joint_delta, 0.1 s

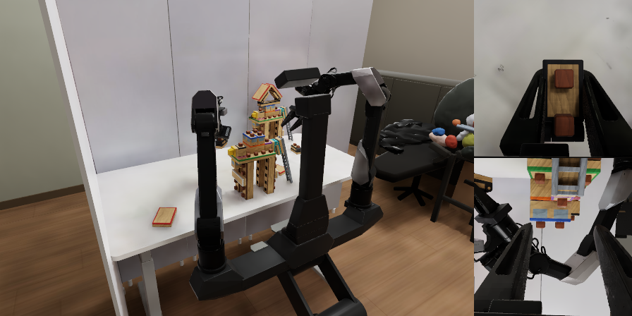R joints 22 88 -78 49 47 126, 220 -117 255, 4 81 -59, -100 4 -1, 51. L joints -27 114 -93 25 -13 16, 416 76 171, 46 -52 -72, -75 -66 0, 31. Camera -638 602 613, 79 -45 -41, -49 -87 0

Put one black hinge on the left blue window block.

R500500500500500500501 L487450463597444563469
